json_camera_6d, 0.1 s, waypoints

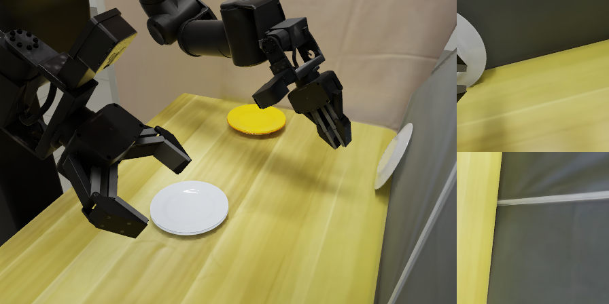R -56 54 448, 78 62 11, -28 49 -83, 107. L 207 -26 784, 51 84 17, -61 21 76, 13. Camera 524, 0 -84 -55
{"right": {"position": [-0.056, 0.054, 0.448], "rotation": [0.566, -0.612, -0.553, -0.275, 0.492, -0.826], "gripper": 0.107}, "left": {"position": [0.207, -0.026, 0.784], "rotation": [-0.606, 0.495, -0.623, -0.611, 0.211, 0.763], "gripper": 0.013}}

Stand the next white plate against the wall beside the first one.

{"right": {"position": [-0.056, 0.054, 0.448], "rotation": [0.566, -0.612, -0.553, -0.275, 0.492, -0.826], "gripper": 0.107}, "left": {"position": [0.118, 0.003, 0.807], "rotation": [-0.757, 0.423, -0.498, -0.445, 0.225, 0.867], "gripper": 0.014}}
